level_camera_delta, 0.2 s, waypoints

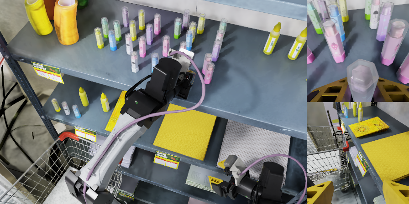R 205 933 377, -73 35 59, 63 0 77, 55. L 93 692 596, 45 36 81, 87 0 -48, 23. Camera 1124, 0 82 57, 100 0 0

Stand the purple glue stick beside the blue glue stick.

R500500499499499500501 L496466494500500500490
